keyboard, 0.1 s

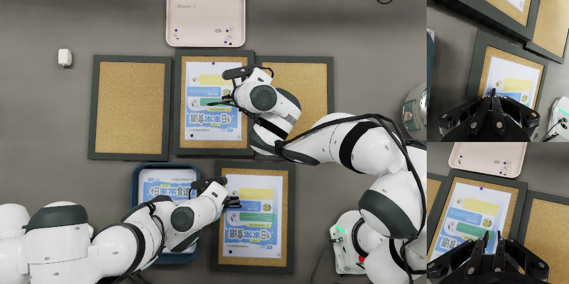R 89 1190 277, -13 96 24, 97 7 24, 26. L 67 1241 -98, 42 90 8, 89 -43 17, 0. Camera 1267, 0 100 9, 100 0 0

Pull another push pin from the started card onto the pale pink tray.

R> d3 s14 e1 x1
